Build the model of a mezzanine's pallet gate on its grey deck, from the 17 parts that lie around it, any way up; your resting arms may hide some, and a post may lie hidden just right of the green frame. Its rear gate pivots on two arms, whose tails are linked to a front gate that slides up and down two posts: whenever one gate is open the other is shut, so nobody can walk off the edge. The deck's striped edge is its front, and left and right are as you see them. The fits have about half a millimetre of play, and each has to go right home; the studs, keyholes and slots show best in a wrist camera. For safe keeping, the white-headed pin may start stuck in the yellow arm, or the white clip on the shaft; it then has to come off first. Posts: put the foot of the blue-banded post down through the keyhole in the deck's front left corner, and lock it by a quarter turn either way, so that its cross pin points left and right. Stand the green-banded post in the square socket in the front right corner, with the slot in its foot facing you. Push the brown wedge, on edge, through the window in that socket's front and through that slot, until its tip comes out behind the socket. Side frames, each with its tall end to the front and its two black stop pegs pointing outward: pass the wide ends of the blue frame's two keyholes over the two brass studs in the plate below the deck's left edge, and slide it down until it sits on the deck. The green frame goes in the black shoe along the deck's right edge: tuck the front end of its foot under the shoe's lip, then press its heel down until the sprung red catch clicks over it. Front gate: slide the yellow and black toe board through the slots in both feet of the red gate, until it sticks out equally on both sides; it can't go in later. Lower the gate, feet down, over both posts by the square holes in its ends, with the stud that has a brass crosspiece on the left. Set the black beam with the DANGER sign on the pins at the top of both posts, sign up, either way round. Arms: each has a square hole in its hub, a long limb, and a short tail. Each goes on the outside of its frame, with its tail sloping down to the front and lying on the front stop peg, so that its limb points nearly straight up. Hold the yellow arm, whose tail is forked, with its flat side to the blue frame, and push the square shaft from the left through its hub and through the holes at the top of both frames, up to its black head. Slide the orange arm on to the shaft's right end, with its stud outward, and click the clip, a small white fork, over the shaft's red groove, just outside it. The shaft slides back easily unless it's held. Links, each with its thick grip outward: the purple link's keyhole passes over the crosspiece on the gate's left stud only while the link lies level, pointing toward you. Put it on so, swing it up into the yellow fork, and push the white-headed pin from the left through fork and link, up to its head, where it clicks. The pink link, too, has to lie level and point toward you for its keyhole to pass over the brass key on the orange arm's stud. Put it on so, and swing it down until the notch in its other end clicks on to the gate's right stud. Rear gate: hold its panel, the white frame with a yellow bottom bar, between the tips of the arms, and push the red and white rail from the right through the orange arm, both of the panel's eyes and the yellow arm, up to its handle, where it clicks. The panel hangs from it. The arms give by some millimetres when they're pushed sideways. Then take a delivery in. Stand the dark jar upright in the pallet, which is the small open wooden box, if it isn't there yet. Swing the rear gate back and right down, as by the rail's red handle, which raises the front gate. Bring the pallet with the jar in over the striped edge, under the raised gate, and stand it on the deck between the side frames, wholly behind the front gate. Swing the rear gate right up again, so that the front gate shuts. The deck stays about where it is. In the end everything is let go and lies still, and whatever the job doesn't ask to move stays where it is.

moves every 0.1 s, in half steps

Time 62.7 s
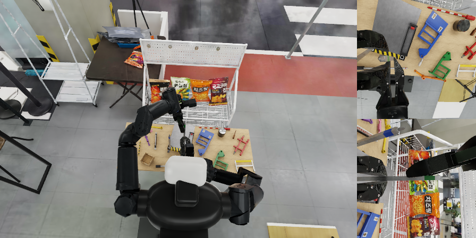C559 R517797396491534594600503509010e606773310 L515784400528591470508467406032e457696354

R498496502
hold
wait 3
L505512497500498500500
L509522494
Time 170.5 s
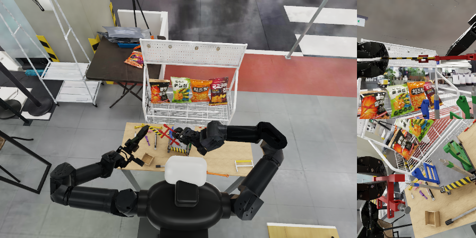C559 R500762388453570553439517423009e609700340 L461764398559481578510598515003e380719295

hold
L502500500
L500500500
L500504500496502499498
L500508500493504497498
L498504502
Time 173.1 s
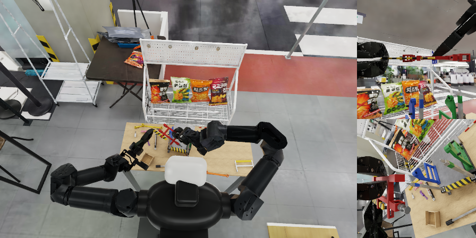C559 R499762388453570553439517423009e609700340 L468765392560483578511599513003e380720295

L512502489
L514502489
L514502489
L514502491
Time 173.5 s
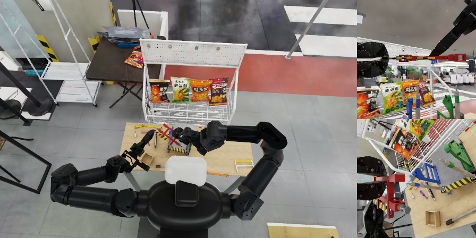C559 R499762388453570553439517423009e609700340 L470765390560483578511599513003e380720296

L516502488
L512502489
L510502491
L512502489
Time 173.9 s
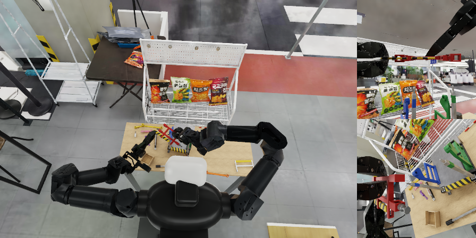C559 R499762388453570553439517423009e609700340 L472765389560483578511599513003e380720296

L514502489
L512502489
L512502489
L510502491
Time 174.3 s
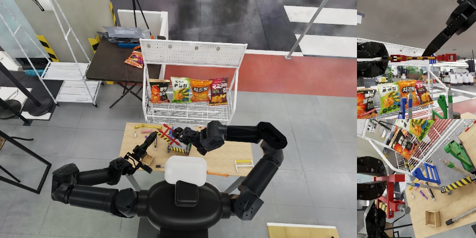C559 R499762388453570553439517423009e609700340 L474764387560483578511599513003e380720297

L514502489
L512502489
L510502490
L512502491
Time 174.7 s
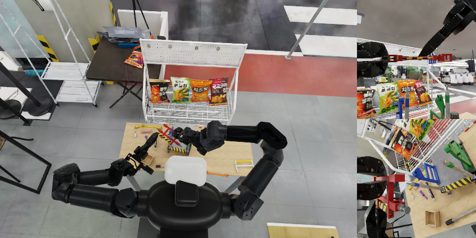C559 R499762388453570553439517423009e609700340 L476765386560483578511599513003e381721297

L516502488
L515500486
L519500483
R498496500 L523498483
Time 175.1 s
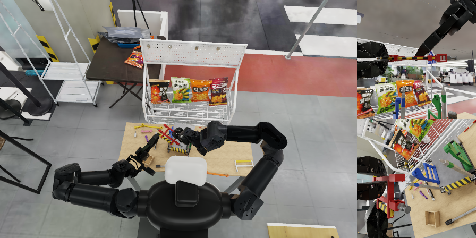C559 R500762388453570553439517423009e609700340 L478765384560483578511599513003e381721299

L512500491
L512502491
L512502489
L512502489
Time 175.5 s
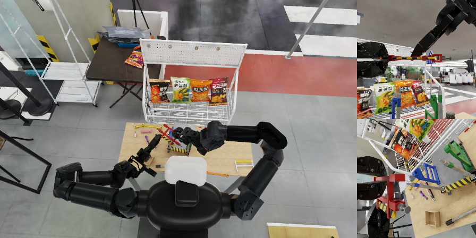C559 R500762388453570553438517423009e609700340 L480764383560483578511599513003e381722300

L505502495
L503502495
L503500495
L503500495
L503502497
L505502497
L503502497
L503502495
L503502495
L503502495
L503502497
L503502497
L503502497
L503502497
L503502497
L503502497
L503502497
L503500497500500500516
L503500497500500500516
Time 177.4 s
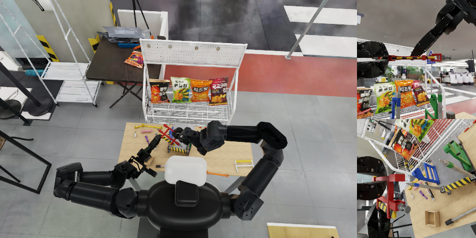C559 R500762388453570553439517423009e609700340 L480765382560483578511599513009e381722300

L503500497500500500513
L503496497500500500506
L503494497
L504494499
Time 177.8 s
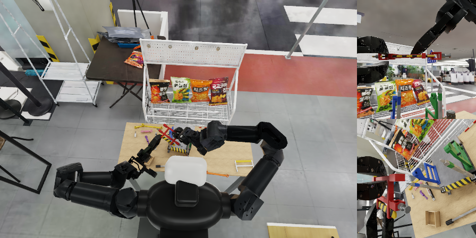C559 R499762388453570553439517423009e609700340 L480765382560484579511599512018e381722300

L504494499
L504494499
L504494499
L504494499
L495498489
L486500476
L470506460
